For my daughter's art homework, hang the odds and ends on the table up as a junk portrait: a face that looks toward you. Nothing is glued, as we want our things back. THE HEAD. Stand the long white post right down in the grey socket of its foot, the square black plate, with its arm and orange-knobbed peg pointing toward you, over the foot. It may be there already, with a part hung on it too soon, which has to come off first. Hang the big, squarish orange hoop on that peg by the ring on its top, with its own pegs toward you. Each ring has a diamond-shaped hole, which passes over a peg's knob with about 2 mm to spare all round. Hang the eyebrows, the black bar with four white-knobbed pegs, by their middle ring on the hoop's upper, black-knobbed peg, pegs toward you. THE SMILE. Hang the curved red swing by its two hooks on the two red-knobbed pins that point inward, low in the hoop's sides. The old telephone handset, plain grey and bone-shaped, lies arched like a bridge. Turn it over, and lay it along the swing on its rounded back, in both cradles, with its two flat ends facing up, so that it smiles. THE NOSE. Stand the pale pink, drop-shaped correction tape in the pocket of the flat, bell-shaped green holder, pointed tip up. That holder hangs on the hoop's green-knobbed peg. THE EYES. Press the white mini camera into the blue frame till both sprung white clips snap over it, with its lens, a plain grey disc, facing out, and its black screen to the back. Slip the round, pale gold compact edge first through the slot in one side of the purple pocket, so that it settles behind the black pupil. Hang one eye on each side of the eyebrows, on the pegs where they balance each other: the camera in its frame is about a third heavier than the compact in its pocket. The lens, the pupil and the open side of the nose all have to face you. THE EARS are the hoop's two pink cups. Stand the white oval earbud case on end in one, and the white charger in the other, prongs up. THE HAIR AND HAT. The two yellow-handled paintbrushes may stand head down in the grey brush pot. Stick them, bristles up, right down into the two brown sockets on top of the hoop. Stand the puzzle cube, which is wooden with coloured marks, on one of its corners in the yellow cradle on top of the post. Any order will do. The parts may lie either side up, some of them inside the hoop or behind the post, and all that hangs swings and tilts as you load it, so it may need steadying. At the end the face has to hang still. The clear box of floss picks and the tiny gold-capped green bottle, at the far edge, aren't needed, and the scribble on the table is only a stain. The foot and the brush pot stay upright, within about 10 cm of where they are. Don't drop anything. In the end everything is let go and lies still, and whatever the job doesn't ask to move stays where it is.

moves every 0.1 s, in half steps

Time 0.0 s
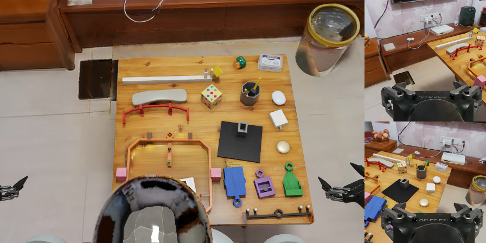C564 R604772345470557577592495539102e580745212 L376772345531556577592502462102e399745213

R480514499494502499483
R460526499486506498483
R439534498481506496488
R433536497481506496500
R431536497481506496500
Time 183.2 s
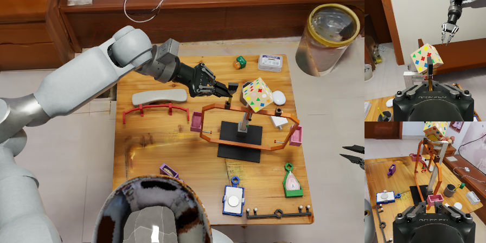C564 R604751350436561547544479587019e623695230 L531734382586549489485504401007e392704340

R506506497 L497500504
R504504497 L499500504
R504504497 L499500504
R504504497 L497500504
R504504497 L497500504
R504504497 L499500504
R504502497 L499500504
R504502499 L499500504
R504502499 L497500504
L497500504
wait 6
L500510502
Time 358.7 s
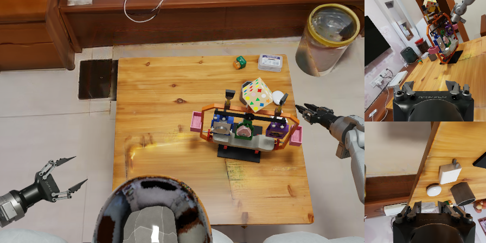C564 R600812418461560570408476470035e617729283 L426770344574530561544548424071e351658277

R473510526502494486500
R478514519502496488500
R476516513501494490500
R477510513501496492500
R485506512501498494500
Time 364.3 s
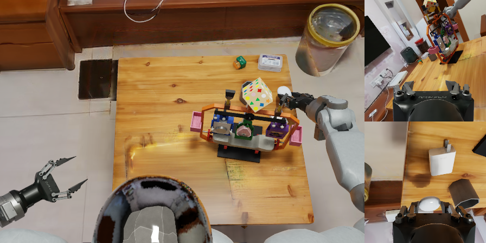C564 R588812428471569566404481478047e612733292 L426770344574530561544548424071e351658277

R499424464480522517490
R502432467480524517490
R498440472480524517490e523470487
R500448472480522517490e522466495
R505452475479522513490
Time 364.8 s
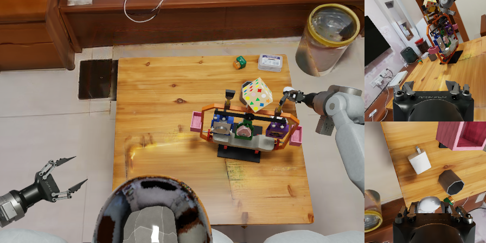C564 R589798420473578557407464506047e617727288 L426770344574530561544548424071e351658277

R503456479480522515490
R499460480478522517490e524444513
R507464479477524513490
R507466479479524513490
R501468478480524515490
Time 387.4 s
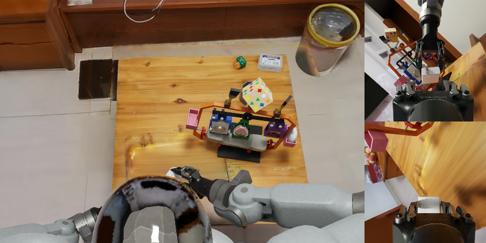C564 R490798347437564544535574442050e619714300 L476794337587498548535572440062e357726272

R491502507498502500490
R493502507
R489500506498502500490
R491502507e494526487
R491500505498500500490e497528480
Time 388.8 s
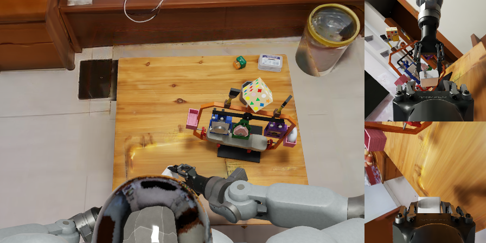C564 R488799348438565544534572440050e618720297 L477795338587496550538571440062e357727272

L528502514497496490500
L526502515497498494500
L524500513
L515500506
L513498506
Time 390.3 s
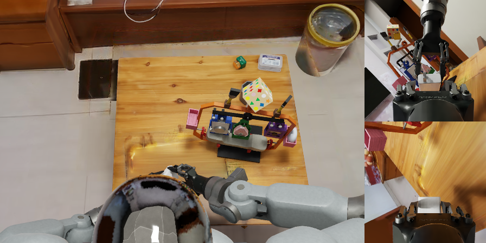C564 R488799348438565543534572440050e618720297 L486795343586493551541568440062e362734275

hold
hold
L502500498500500498460
L500500498500500498460
L502500498500500500460
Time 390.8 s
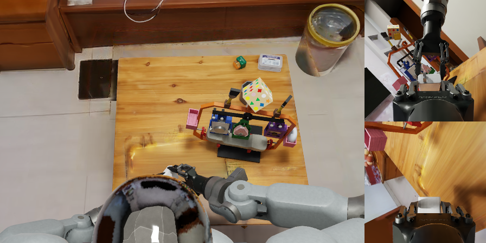C564 R488799348438565544534572440050e618720297 L486795343586493551541568440049e362734275

L502500500500500500460
L502500500500500500460
L500500500500500500460
R500500500500500500514
R500500500500500500511
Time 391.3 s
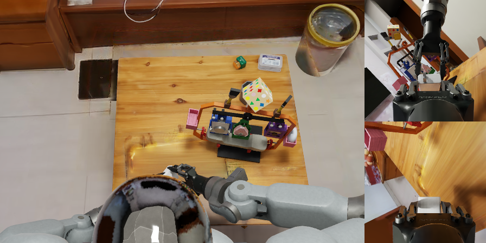C564 R488799348438565544534572440050e618720297 L486795343586493551541568440049e362734275

R500500500500500500509
Re501508492
Re501508492
hold
hold
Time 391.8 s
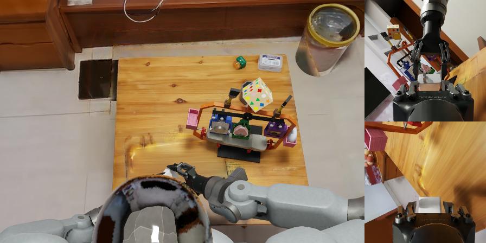C564 R488799349438565544534572440059e619720295 L486795343586493551541568440049e362734275

R513488490
R526474482
R535464477
R539458477e531462444
R551462487506496497500e532454435
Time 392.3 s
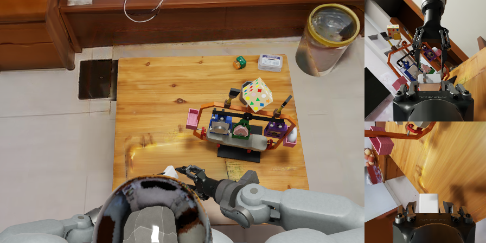C564 R496791344438565543535573441059e624712286 L486795343586493551541568440049e362734275

R562470496509492493500
R567476501511492492500
R565474506511490492500 L504488503496500503490
R569474507511490492500 L507478509493502507490
R572472513513490492500 L510466513495504509490
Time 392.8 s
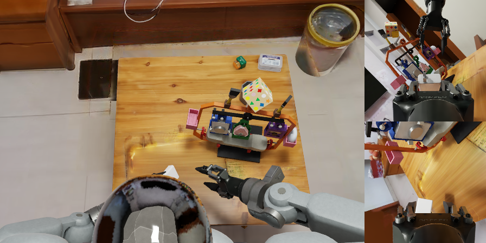C564 R512785343437565543545575452059e630696272 L487793344586499550538568437049e360731276

R550484510509494493500 L507472509499502504490
R550484512509496493500 L510468513493502507490
R560478508511492492500 L511466521486504514490
R574476512515490492500 L514448526488506514490
R552484511509494495500 L512460515493504507490
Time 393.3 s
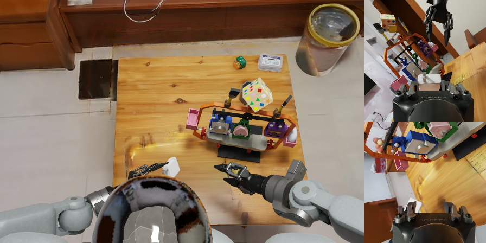C564 R524780344437564544552577463059e631685261 L488788348587512548530565430049e356723278

R554486511509496493500 L510464517491504509490
R562478508511492492500 L511470523486506514490
R578478512513492490500 L512452533488506514490
R554486511509496493500 L511468519491504507490
R552486511509496493500e492462485 L509470521491504507490
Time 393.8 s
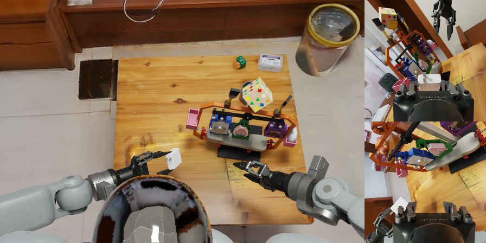C564 R538776345438565545559576472059e629676252 L490780354587525542521559422049e354717281

R560478508511490494500e489454481 L507476525484504514490
R579482506511490491500 L509460537486504514490
R555488507507496493500 L509472521491504507490
R554486509509496493500 L509476523491504509490
R562478508511490492500 L510480527486506514490
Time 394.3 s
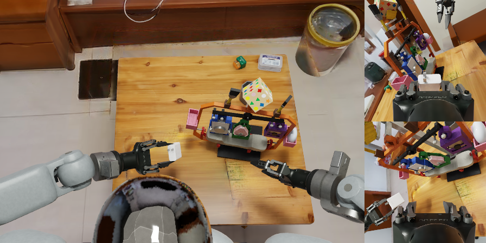C564 R552770345437564545565574486059e627666247 L492776360584543533510548413049e355716287

R580476512513490490500 L513462541488506514490
R554484511509496495500 L508478527491502509490
R554484509509496495500e492474499 L508480529491502509490
R561478506511490492500e490468499 L508486531484506514490
R582480507511492489500 L512472545486506514490
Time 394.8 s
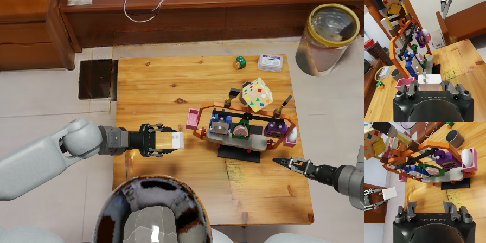C564 R567765347437563546570571499059e624660244 L494771367579556522500537407049e360718299

R553488507507496493500 L504482534493502509490e523514537
R553486507509494495500 L508486533491502511490e528514541
R561478506511490494500 L510490533484504516490
R580476512513492490500e493474507 L516478548486504514490
R554482511509496493500e494474513 L506492533491502509490
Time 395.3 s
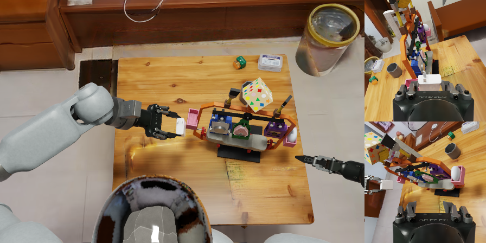C564 R581760348437562547574566511059e623657243 L497767375573567513493526404049e369719314

R553488503507494493500 L512498531489502511490
R561480502511490492500 L518500532484504516490
R576478508511492491500 L526490541486506514490
R554484509507496495500 L512498533491502511490
R543486508507496495500e500490512 L514502528491502509490
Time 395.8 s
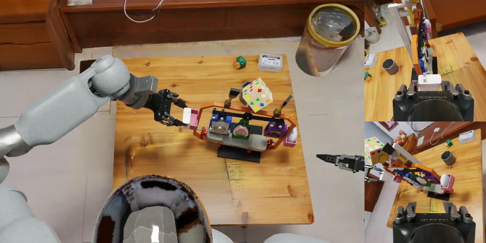C564 R593755348437562546576561522059e623655244 L501766382565576502487514402049e380716327

R539488505507494495500e500490514 L517504520489504508490e536470544
R541490503505496495500 L515502522491502507490e531466538
R533492504506498497500 L509504521493500507490
R527494505506498497500 L510502515495500505490
R521496503 L508502511497500504490
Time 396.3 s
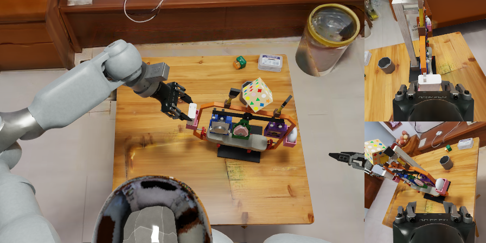C564 R601753349437562547577558527059e623654246 L505766386561579496485507401049e388711335

R516496502502498498500 L505502507497502504490
R512496502 L505500505e512476517
R513496504504498499500 L505500507496500503490e510474515
R512496502 L503502510
R512498502502498500500 L505502507496502503490
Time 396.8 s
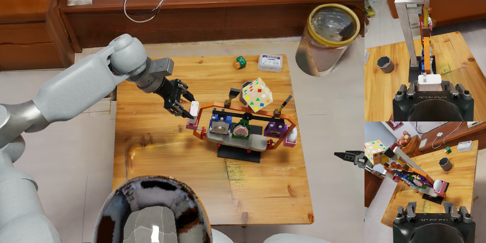C564 R604752349437562547577556530059e623654246 L506767387560580493483503401049e391707338

R508498501 L503502504
R504500503 L503500504
Le499486504
Le499486504
hold
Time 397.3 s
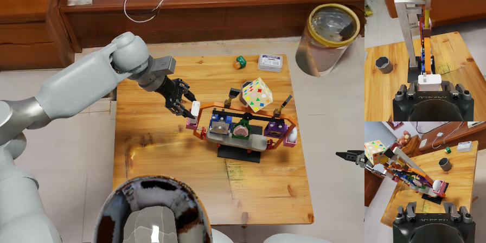C564 R605752349437561547577556530059e623655246 L507767387559580491483502402049e392705340

hold
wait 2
L499508504
L499516506500498502490
L501512504
L504506497
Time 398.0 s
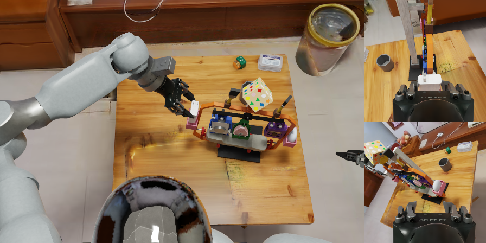C564 R605752349437561547577556531059e623655246 L507768388559581492484503401049e392706340

L502512498
L500522498
L500528498
L500524498e500492502
L500518498e501488504
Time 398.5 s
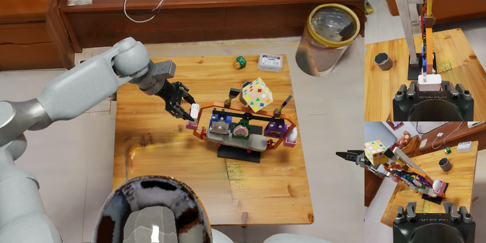C564 R605752349437561547577556531059e623655246 L507773388559581492484502401049e392706340

L498508500
L498506502
L500508500
L500512498
L500516498
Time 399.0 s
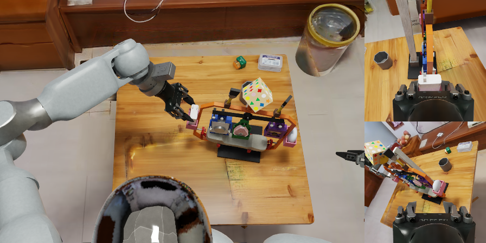C564 R605752349437561547577556531059e623655246 L506775388559581492484503401049e392706340

L498514498e501488504
L500508500e501486504
hold
hold
hold
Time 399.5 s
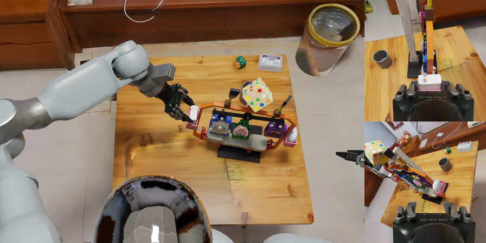C564 R605752349437561547577556531059e623655246 L506776389559581492484502401049e392704340

hold
L500500498500500500516
L500498498500500500516
L500498498500500500514
L500500500500500500505
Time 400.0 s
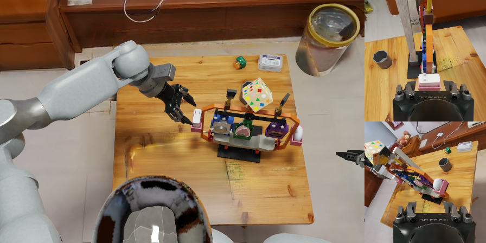C564 R605752349437561547577556531059e623655246 L506776388559581492484502401063e392704340

hold
hold
L486484502
L474466503
L459454497
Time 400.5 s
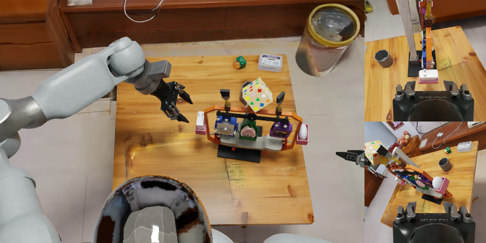C564 R605752349437561547577556531059e623655246 L502772389558581492484502401063e389702339

L452452484
L446460471
L449468462
L452474460
L468480472
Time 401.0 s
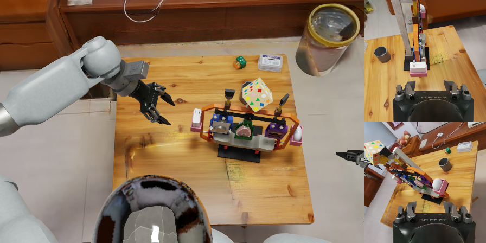C564 R605752349437561547577556531059e623655246 L489764382558581493484502401063e377697331

L475482477e473478481
L475484477e475476481
L471490482
L479492481
L484494484
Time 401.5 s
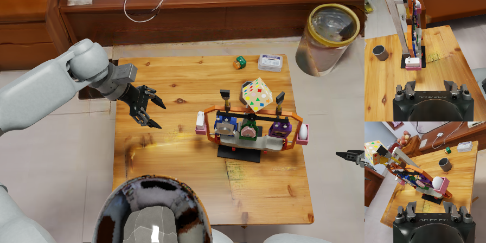C564 R605752349437561547577556531059e623655246 L483761378559581493484503401063e371694326

L488494487
L491494489
L491494489
L491496491e491480493
L493496493e493478495
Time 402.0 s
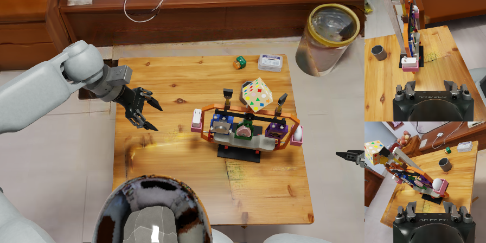C564 R605752349437561547577556531059e623655246 L481759376559581492484502401063e369692324

L489498493
L493498493
L497498494
L499500496
hold
